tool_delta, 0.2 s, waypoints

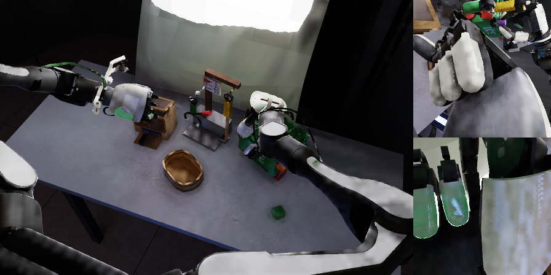R 95 734 638, -63 71 32, -45 -1 -89, 15, tips 31 92 75, 35 55 79, 26 77 6, 42 73 -5, 58 70 -17. L -187 743 715, 13 92 36, 93 1 -36, 17, tips 19 -90 71, 21 -50 84, 10 -74 11, 26 -74 1, 43 -74 -10. Camera 880, 0 77 63, 100 0 0

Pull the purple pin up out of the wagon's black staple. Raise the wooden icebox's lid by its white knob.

R486499485501499501485i500500500 L536499478500504500483t500500500i500500500
